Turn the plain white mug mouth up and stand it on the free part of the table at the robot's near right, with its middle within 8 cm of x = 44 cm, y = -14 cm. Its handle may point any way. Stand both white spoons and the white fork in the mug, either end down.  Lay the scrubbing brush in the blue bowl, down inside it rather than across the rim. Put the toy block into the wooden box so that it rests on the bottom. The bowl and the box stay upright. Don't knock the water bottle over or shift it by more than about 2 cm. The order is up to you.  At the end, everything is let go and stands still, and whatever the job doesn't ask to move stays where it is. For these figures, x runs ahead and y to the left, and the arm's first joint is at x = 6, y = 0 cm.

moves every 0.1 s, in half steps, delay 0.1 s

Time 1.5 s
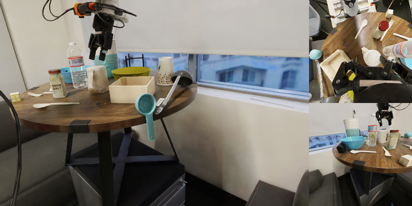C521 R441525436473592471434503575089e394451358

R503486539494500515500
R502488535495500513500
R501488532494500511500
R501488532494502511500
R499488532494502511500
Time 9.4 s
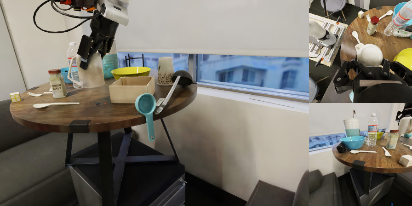C521 R446525403452586514530501595079e380439330

R498486452501562498490
R500490455503562499490
R500492455503562499490
R501496456503562499490
R501498456503562499490
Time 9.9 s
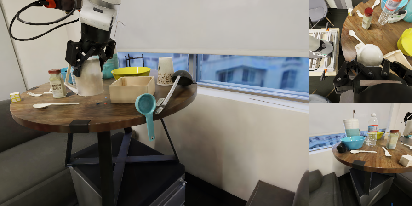C521 R448528391460587530561501580079e370438321

R503498456503562499490
R505498457503562499490
R504508465503554499490
R505512476503544499490
R504512489503534499490
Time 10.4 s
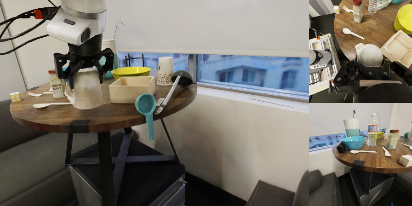C521 R449534381472587541583501556079e360439315

R504508500503524499490
R506504507503516499490
R508498512502512501490
R510492512502510501490
R514486514503508499490
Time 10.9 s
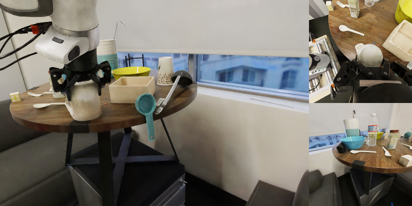C521 R448541378476587543588501548079e358439314

R514492514503508499490
R514498514501508498490
R513502511501506498490
R513506511501506498490
R513506511501506498490
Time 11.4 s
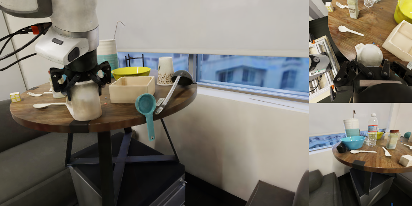C521 R448541379476586544588500547079e358439314

R514506509
R514506509
R512506509
R512506509498504499514
R512506509498504499510
